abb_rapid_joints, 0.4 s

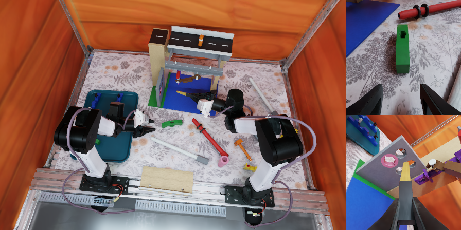R joints 20 104 43 52 -48 -62, 382 -45 158, 39 91 -11, 56 -14 82, 14. L joints -5 99 25 23 60 48, 276 135 37, 24 -89 -38, -97 -25 -1, 41. Camera -135 19 940, 47 2 -88, 8 -100 2
T_ROB_R: MoveAbsJ [20.3,104.1,43.1,52.0,-47.7,-62.1], vmax, fine, tool0;
T_ROB_R: g_MoveTo 13.6;
T_ROB_L: MoveAbsJ [-4.9,99.1,25.1,23.0,60.0,48.0], vmax, fine, tool0;
T_ROB_L: g_MoveTo 40.9;

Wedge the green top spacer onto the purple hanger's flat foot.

T_ROB_R: g_MoveTo 0.0;
T_ROB_L: MoveAbsJ [-7.1,101.0,24.2,29.4,57.2,43.7], vmax, fine, tool0;
T_ROB_L: g_MoveTo 36.4;
